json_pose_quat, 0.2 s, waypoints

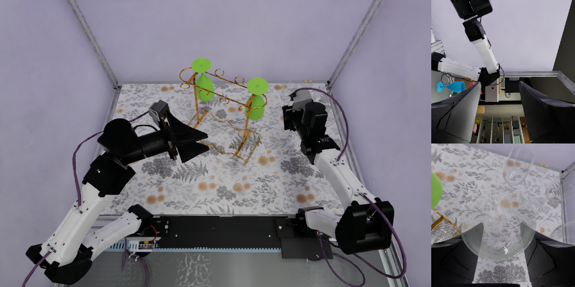R 382 -270 220, 93 5 -35, 14 -96 23, 53. L 129 58 440, 36 -93 0, 1 1 100, 55. Camera -169 19 940, 50 1 -86, 1 -100 -1
{"right": {"position": [0.382, -0.270, 0.220], "rotation": [0.053, 0.813, 0.124, 0.567], "gripper": 0.053}, "left": {"position": [0.129, 0.058, 0.440], "rotation": [0.697, 0.693, 0.133, 0.128], "gripper": 0.055}}

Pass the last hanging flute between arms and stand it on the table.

{"right": {"position": [0.425, -0.297, 0.205], "rotation": [0.018, 0.815, 0.050, 0.578], "gripper": 0.040}, "left": {"position": [0.128, 0.057, 0.433], "rotation": [0.692, 0.701, 0.125, 0.120]}}
